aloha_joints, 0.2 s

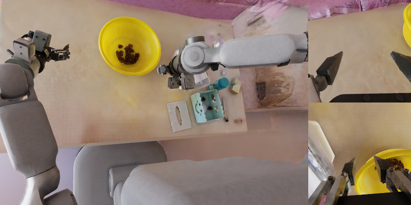R joints -144 -63 75 104 -29 8 -47, 424 -108 144, 21 -3 -98, -17 98 -7, 38. L joints 65 -78 -48 -93 11 28 43, 532 321 133, 77 -25 -59, -31 -95 1, 88. Camera 151 200 850, 17 -34 -92, -7 -94 33
[1.127, -1.367, -0.839, -1.618, 0.192, 0.487, 0.743, 1.00, -2.516, -1.099, 1.310, 1.823, -0.514, 0.132, -0.826, 0.43]

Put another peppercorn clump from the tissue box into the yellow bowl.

[1.127, -1.367, -0.839, -1.618, 0.192, 0.487, 0.743, 1.00, -2.505, -1.062, 1.285, 1.887, -0.540, 0.102, -0.833, 0.44]
